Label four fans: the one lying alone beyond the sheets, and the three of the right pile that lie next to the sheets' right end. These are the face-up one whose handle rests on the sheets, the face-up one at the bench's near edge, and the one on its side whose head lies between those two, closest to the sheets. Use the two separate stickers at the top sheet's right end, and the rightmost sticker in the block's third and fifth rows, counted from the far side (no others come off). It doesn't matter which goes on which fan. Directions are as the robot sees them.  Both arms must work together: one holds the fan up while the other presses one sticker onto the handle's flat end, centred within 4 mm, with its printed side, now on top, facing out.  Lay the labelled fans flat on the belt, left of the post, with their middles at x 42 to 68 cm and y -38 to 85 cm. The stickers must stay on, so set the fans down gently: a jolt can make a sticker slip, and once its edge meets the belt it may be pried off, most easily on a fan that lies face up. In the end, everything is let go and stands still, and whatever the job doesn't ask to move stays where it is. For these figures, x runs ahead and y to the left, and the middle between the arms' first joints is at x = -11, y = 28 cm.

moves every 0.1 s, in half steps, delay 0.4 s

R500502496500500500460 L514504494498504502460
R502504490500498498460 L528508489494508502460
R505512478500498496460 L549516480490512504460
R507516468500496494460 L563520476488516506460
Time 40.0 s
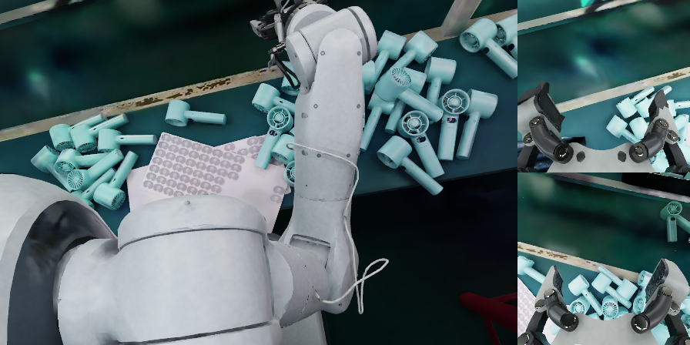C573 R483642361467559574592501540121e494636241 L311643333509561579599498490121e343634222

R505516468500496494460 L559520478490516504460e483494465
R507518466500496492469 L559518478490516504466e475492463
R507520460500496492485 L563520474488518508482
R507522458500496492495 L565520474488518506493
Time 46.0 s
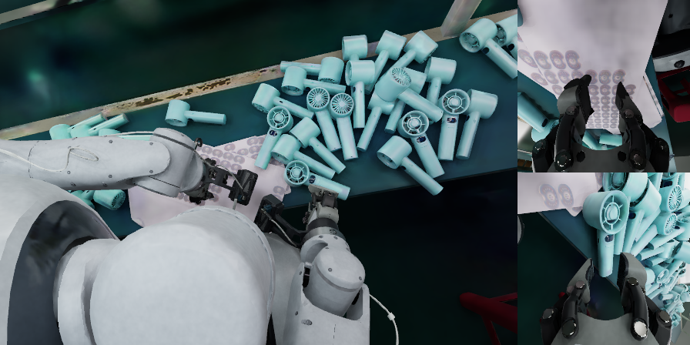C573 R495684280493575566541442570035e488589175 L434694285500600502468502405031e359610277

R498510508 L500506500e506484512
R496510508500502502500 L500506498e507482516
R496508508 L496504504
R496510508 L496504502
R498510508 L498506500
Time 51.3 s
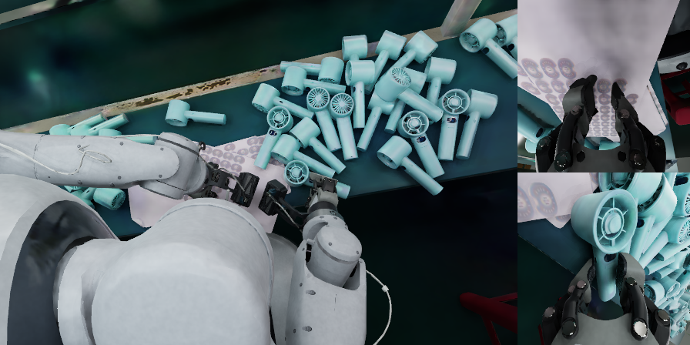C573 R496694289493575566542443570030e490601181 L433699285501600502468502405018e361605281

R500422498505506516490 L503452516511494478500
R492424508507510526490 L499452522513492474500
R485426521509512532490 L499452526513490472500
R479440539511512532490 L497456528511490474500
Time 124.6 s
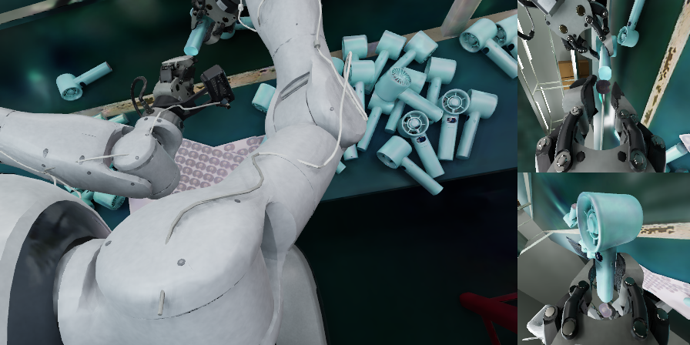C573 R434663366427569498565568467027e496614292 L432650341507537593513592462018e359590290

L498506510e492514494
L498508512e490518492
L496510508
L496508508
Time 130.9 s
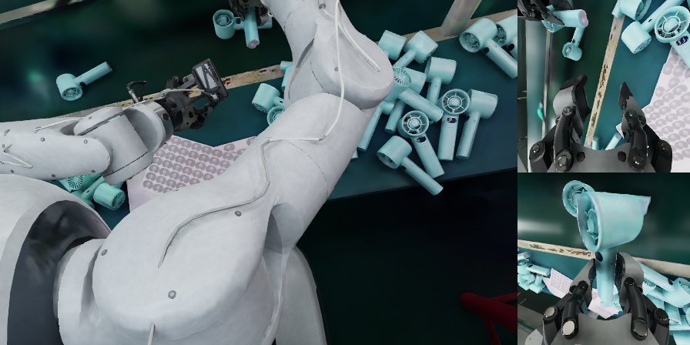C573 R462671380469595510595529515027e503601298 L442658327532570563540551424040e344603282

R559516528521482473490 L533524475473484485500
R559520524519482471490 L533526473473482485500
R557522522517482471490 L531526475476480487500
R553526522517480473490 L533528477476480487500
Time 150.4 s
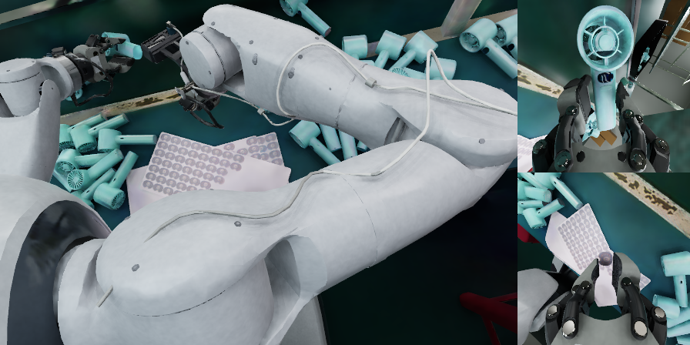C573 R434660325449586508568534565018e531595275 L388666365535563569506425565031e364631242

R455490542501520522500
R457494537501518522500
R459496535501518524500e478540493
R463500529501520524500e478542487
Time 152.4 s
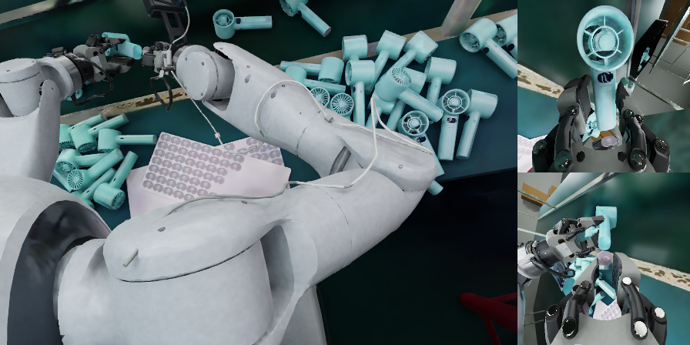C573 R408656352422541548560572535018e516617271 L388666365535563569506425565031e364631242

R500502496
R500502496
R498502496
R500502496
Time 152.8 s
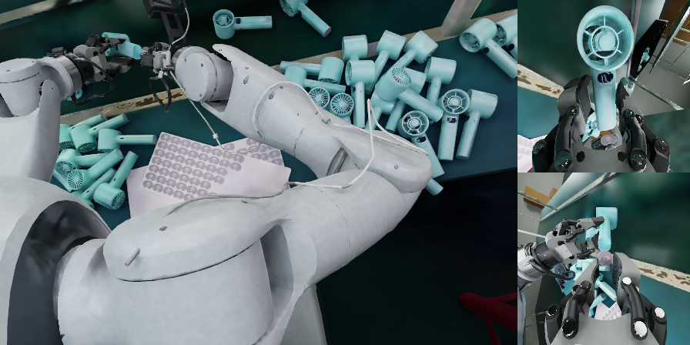C573 R407656353422540548559573535018e516617271 L388666365535563569506425565031e364631242

R500502496
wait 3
R496502502
R490504506
R488504508500502500500
R488500508
R488502508498502500500
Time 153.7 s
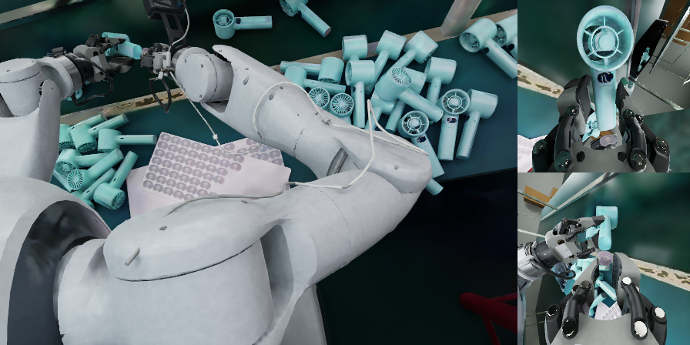C573 R407656352422540548559573535018e515618271 L388666365535563569506425565031e364631242

R488502510
R486502508
R486502508500502500500
R488504508
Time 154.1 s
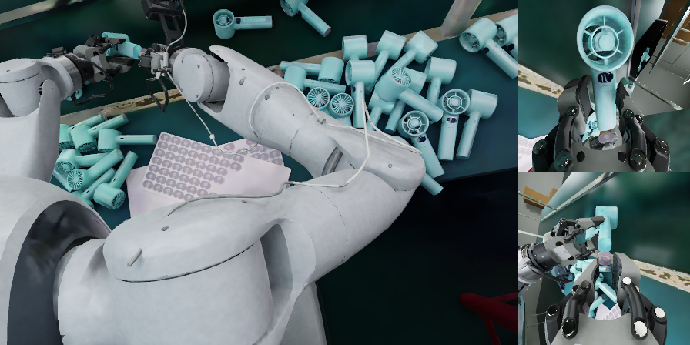C573 R405657353422540549559573534018e514619271 L388666365535563569506425565031e364631242

R488504510
R488502510
R488500510
R490500508
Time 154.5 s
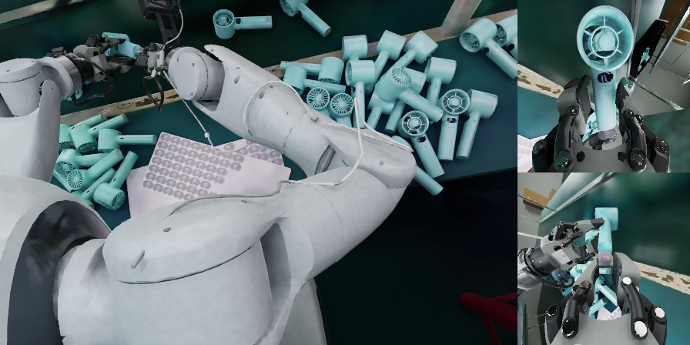C573 R403658354423541549559574532018e511620272 L388666365535563569506425565031e364631242

R490502506
R490500506
R492500506
R492500506
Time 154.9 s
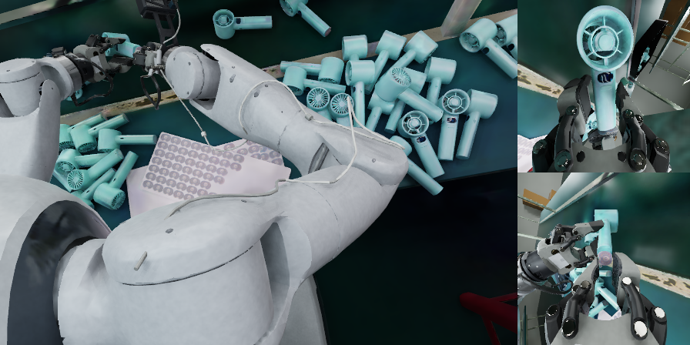C573 R401659356423541549560574532018e509621273 L388666365535563569506425565031e364631242

R492500506
R490500506
R492500506
R500500500
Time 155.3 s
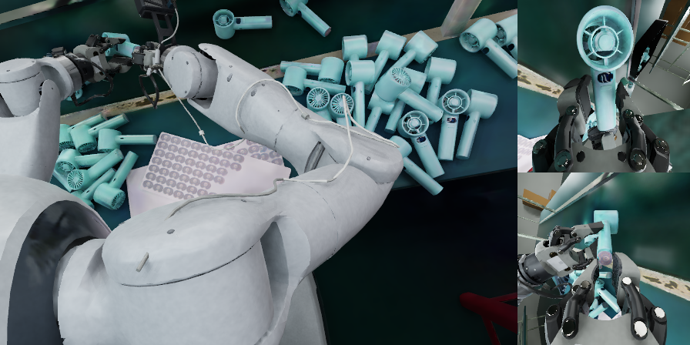C573 R400660356423541549560574532018e508621274 L388666365535563569506425565031e364631242

R500500500 L504500498
L504500498
hold
hold
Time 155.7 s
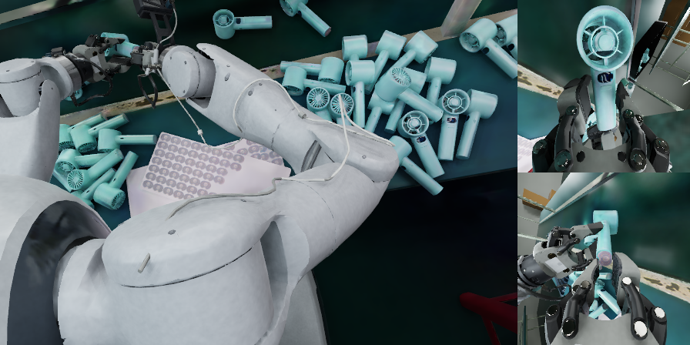C573 R399661357423541549559574532018e507621275 L388666365535563569506425565031e364631242

R500500500
R502498500
R508494496
R514492492
R524488485
R531486483 L494502502
R535484483 L494500502
R532486485 L494502502
R524492491 L496502500
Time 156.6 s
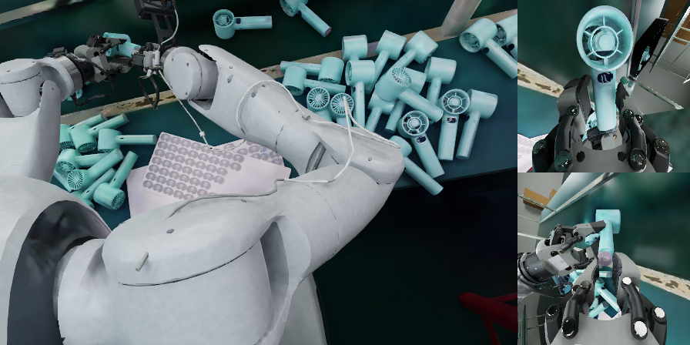C573 R401659355423540549559574533018e509621273 L389666365536563569506425565031e364631242

R518494493
R518492493
R514494496
R504500502
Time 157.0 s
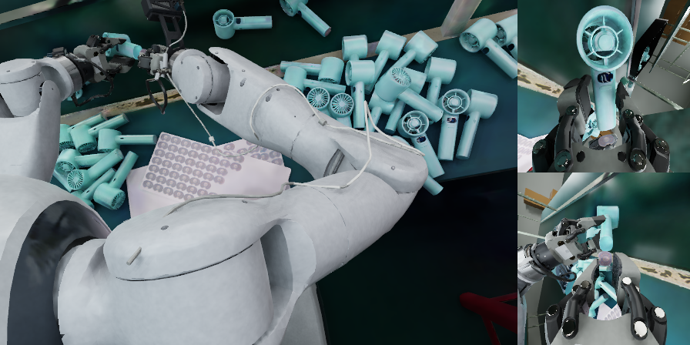C573 R406656352423540549559574533018e515618270 L389666365536563569506425565031e364631242

R496504506
R492504508
R490504508
R490502508
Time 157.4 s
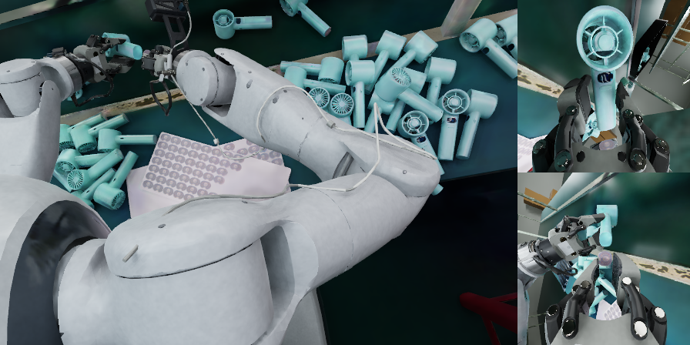C573 R408655350423540549559574533018e517617269 L388666365535563569506425565031e364631242

R492502506
R492502506
R494502506
R496500506
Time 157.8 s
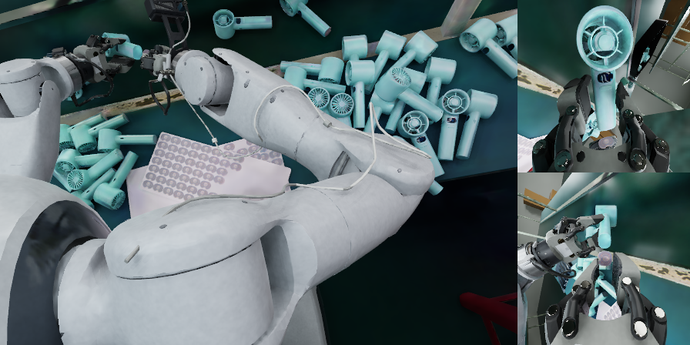C573 R407656351423541549559574532018e516618270 L388666365535563569506425565031e364631242

R498498504
hold
hold
hold
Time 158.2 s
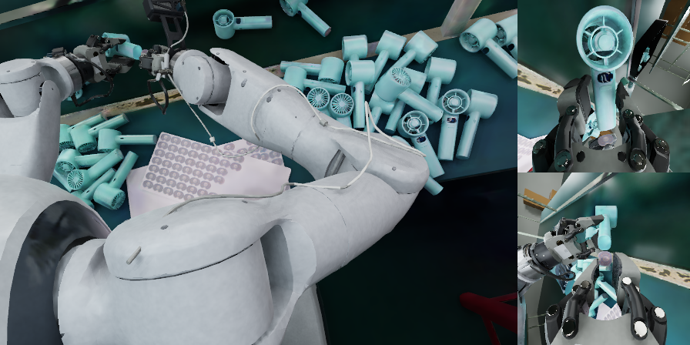C573 R406657352423541549559574532018e515618270 L388666365535563569506425565031e364631242

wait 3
R494502504
R490504506498500500500
R490504506
R492502506
R490504506498502502500
R490502506
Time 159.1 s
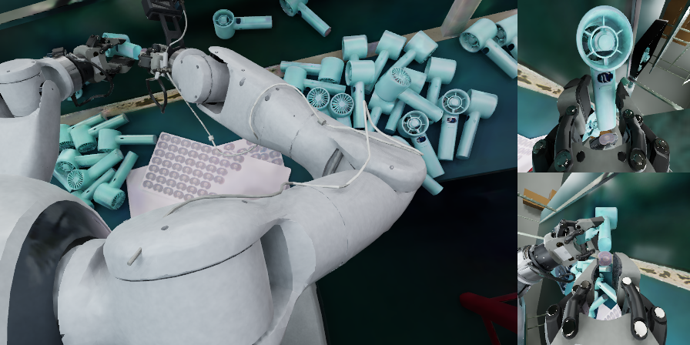C573 R405657353423541549560574532018e514619271 L388666365535563569506425565031e364631242

R490502506
R490502508
R492504506498500500500
R490504504
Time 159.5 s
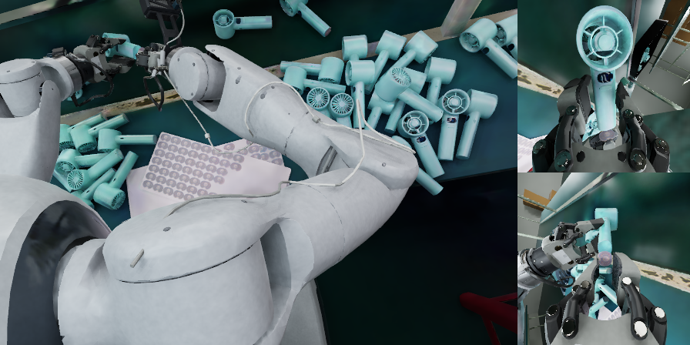C573 R404658354423541549559574531018e512620272 L388666365535563569506425565031e364631242

R490504506
R490504506
R492502504
R494502504
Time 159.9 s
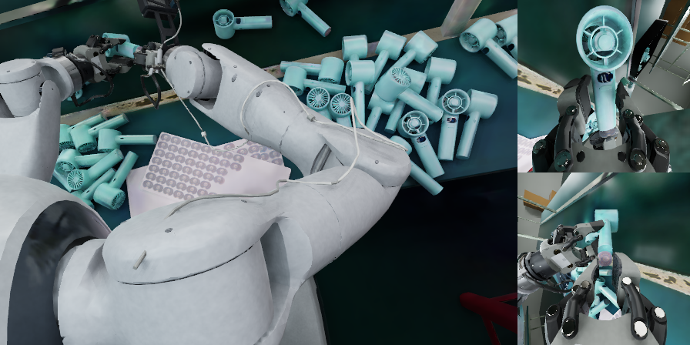C573 R402659355423541549559575530018e510620273 L388666365535563569506425565031e364631242

R494502504
R494502504
R492502502
R492502502
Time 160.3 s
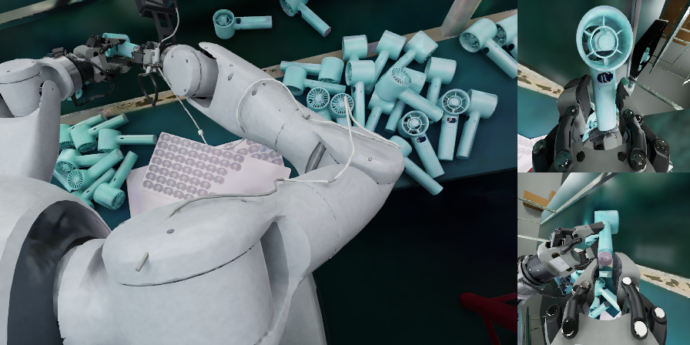C573 R400659356423541549559575530018e508621274 L388666365535563569506425565031e364631242

R492502504
R492502504
R500500500 L506498500
R500500500 L508498500
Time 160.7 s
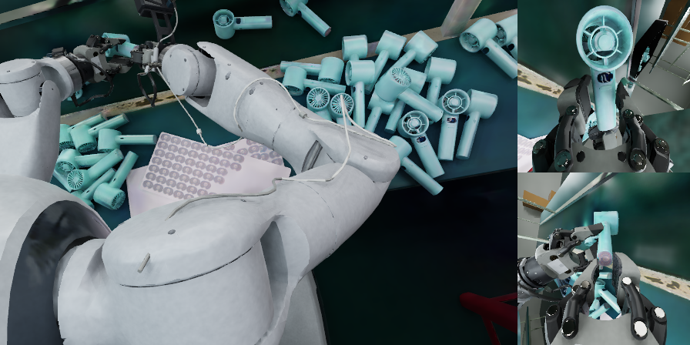C573 R399660357423541549559575530018e507621275 L388666365535563569506425565031e364631242

L508496500
L508498500
L508498500
R500500500500500500520 L504498500
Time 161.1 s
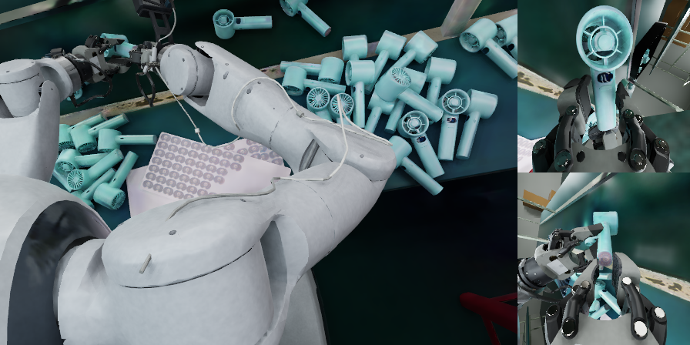C573 R398660357423541549559575530018e506622275 L387666365534563570506425565031e364631242

R500500500500500500520 L500498500
R498498500500500500514
L492500500
R504496496 L492502502
R508496494 L492500502
R522494489 L490506502500500508490
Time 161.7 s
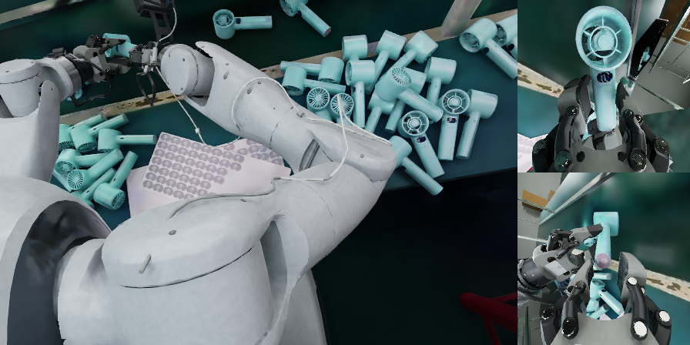C573 R399661357423542549560574530037e506622275 L388666364536563569506425565031e364631242

R530490485 L488510502498502512490
R535488483 L486518506497506520490
R535490481502502498500 L484522509495510528490
R533492481502504496500 L484526511495512532490
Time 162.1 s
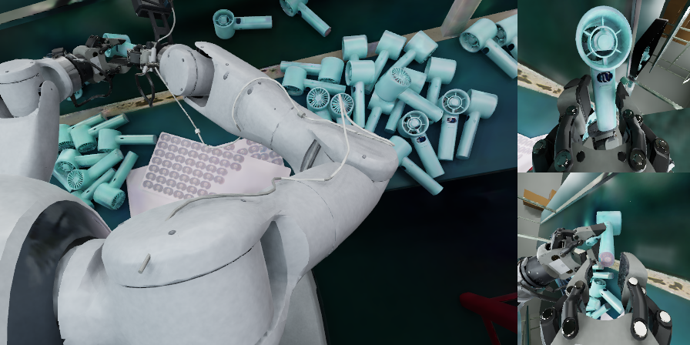C573 R399659356423541548559575531037e507621274 L388666365536563569506425565031e364631242

R531496479 L484524513497514534490
R529496479502502496500 L484526513495516534490
R529498481 L486526512495516534490
R529498481502502496500 L487526516497516534490
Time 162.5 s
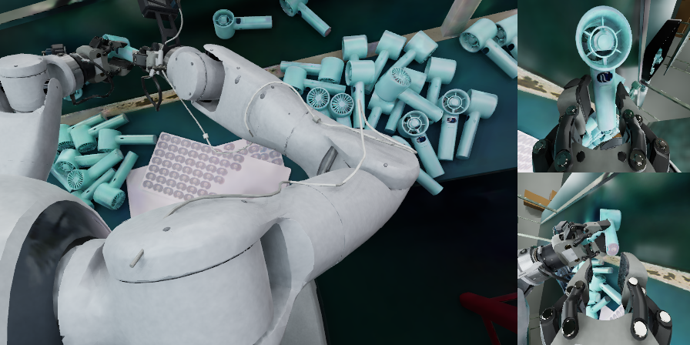C573 R404656353423541549560574531037e513619271 L386670365529570565521429567031e360631245

R531500483502502496500 L489526516497516534490
R529502483502502494500 L489524516499516534490
R529502483 L493522516499518532490
R527500483 L494524514499518532490
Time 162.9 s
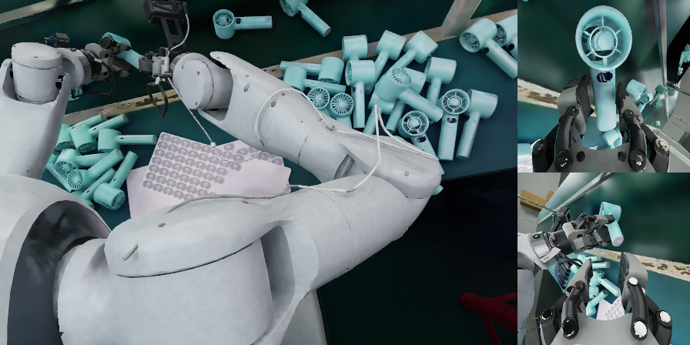C573 R409655349425542551561572531037e518616268 L384676367519577560544438565031e355629251

R529502483 L495524516499518534490e517484527
R528502485498500502500 L499524516501518534490e523486523
R528502485e519488477 L508522512501516528490
R528502487496500502500 L504520510503514524490
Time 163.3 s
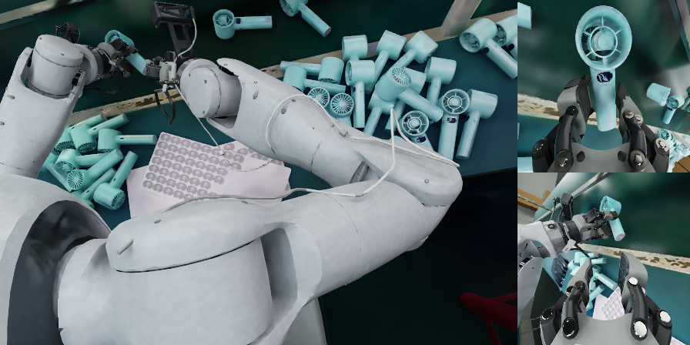C573 R414654345426543552563570532037e523614265 L383682369509582557564451560031e353626258

R522502487 L502516508503510518490
R518504491 L500512506502506512490
R514502494498498502500 L500508506502504506490
R516500493 L498508506
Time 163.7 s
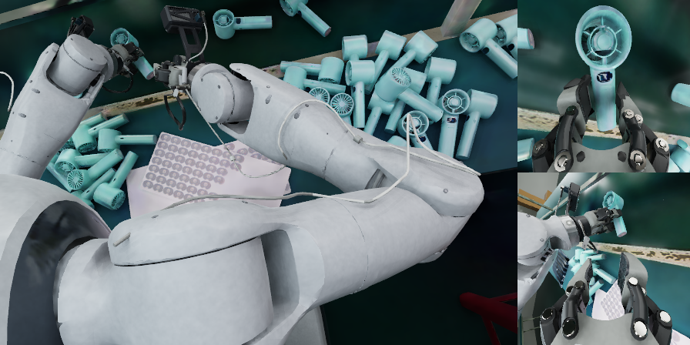C573 R419654342425542551562572531037e527610262 L383688371498582557581468549031e355623262

R518502495 L496508504
R514502494498500502500 L498508504e516500499
R512502494 L496508504e516498499
R512504498 L498510500
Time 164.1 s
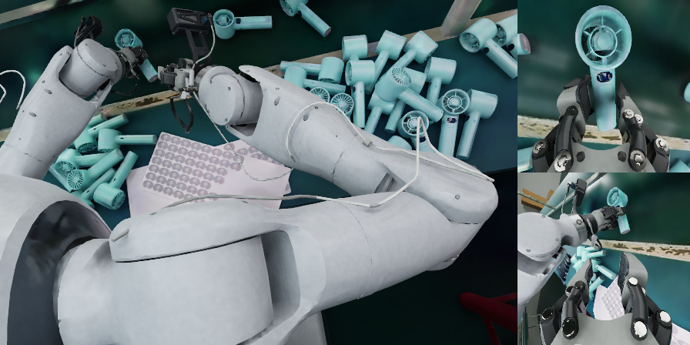C573 R421654341424542550561573531037e529609260 L384691371496582557584472546031e357622263

R510502498498500500500 L496508498
R506500500
hold
hold
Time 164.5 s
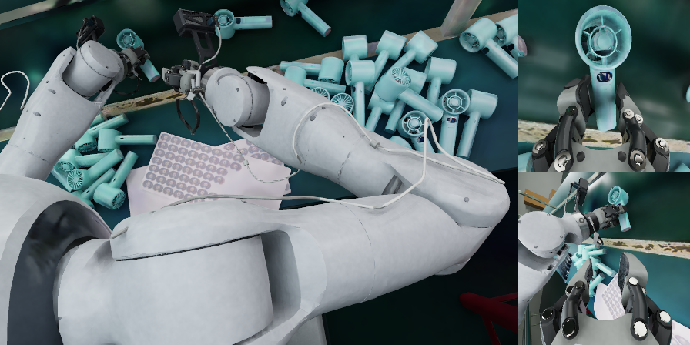C573 R423654339423541549560574531037e530607259 L384692372496581558584472546031e358622264

L498498502
hold
hold
hold
hold
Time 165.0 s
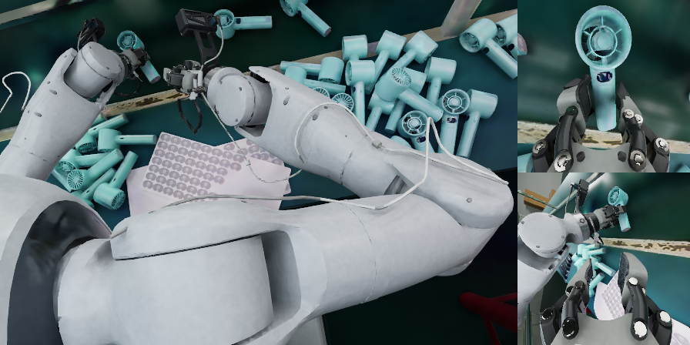C573 R424654339423541549559575530037e531606259 L384693372496582558584472546031e359622263

L498504500500500504490
L498508500
L500510502
L500506504
L500504504
hold
L502500504
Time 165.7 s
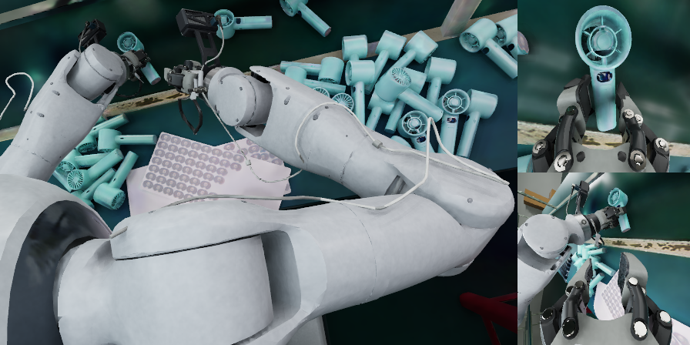C573 R424654339423542549559575530037e531606259 L383694371494581558584473547031e359622264

L500500504
L500500502
L500502502
hold
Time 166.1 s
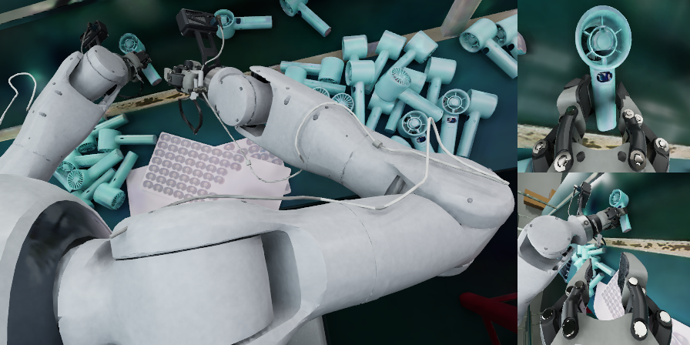C573 R424654339423542549559575530037e531606259 L383696372494581558585474546031e360621264

L500504500
L500506498
L500506498
L500500500
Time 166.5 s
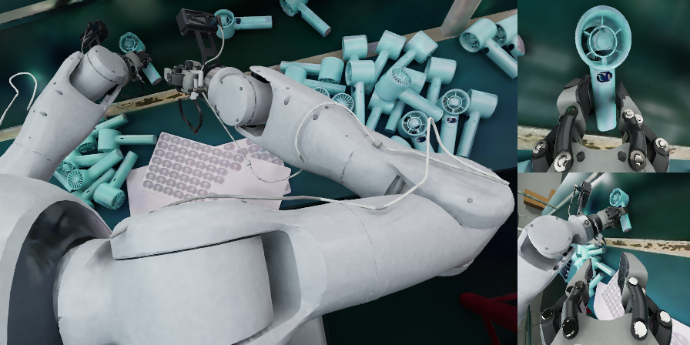C573 R424654339423542549559575530037e531606259 L383696372494581558585473546031e360621264

hold
hold
hold
hold
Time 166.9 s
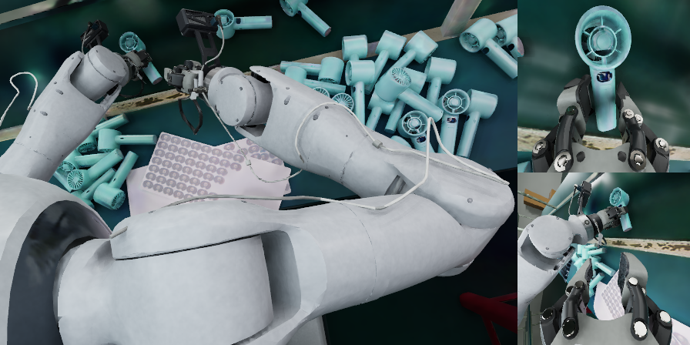C573 R424654339423542549559575530037e531606259 L383696372494581559585473546031e360621264

L500500500500500500514
L500500500502500500509
L500500500502500500507
hold
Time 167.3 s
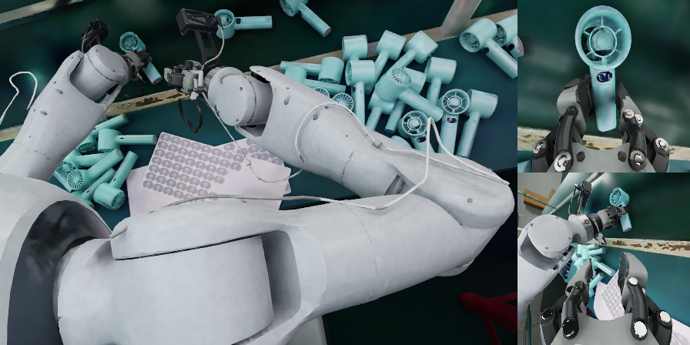C573 R424654339423542549559575530037e531606259 L384696372494581558584473546031e360621265

hold
hold
hold
hold
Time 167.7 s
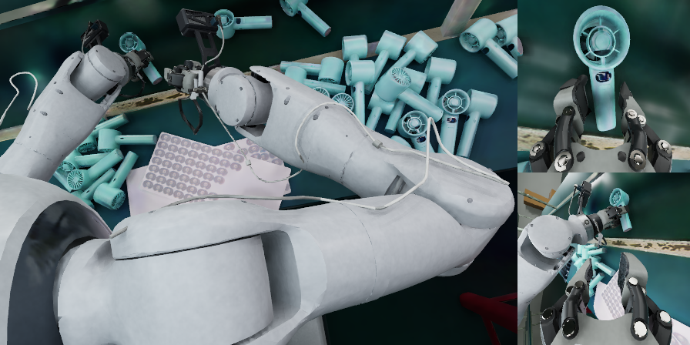C573 R424654339423542549559575530037e531606259 L384696372494581559584473546040e360621264

L498498500
L498496498
L498484492
L498472488
L496452486
L493438484
L496428490
L500424496
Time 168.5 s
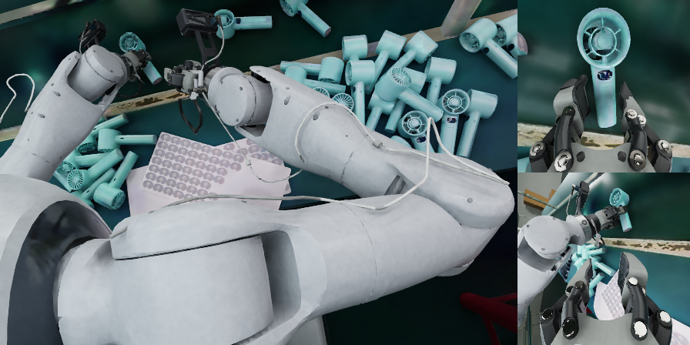C573 R424654339423542549559575530037e531606259 L383693371494581559584473546040e358623262

L502438502e504502496
L500450508e516502497
L504478502
L502494500
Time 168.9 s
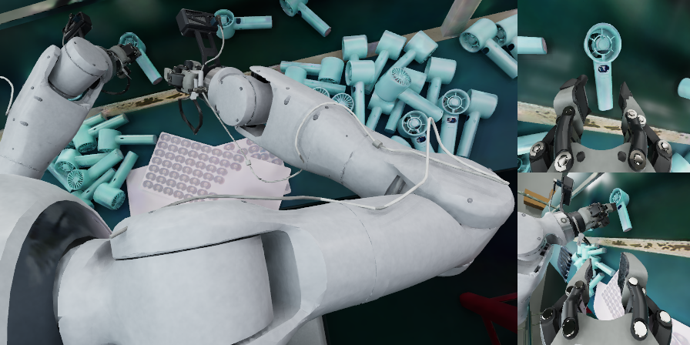C573 R424654339423542549559575530037e531606259 L382680368494581558584473547040e353624260

hold
hold
hold
hold
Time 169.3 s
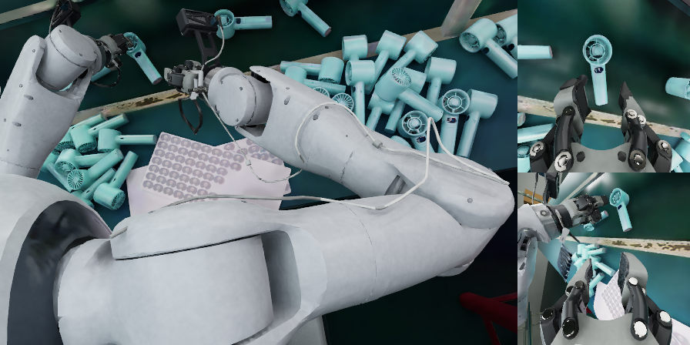C573 R424654339423542549559575530037e531606259 L382674369494580559585473546040e354625259

hold
hold
hold
hold
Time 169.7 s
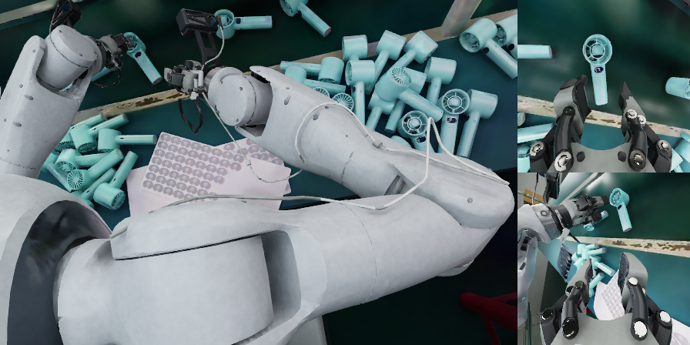C573 R424654339423542549559575530037e531606259 L382674369494581559585473546040e354625259

hold
hold
hold
hold
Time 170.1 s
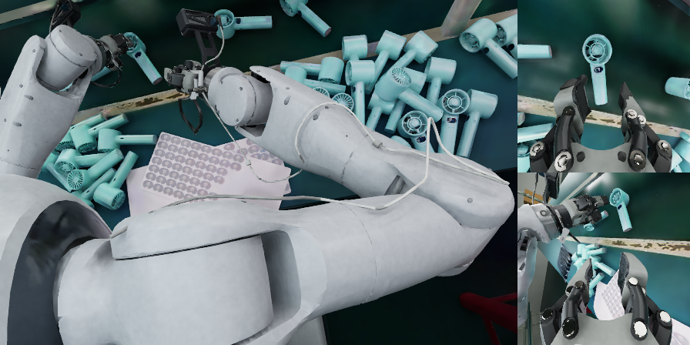C573 R424654339423542549559575530037e531606259 L382674369494581559584473546040e354625259

hold
hold
hold
hold
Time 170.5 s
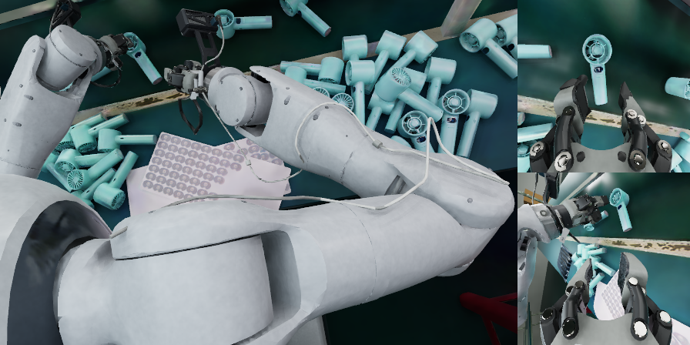C573 R424654339423542549559575530037e531606259 L382674369494581559584473546040e354625259

done
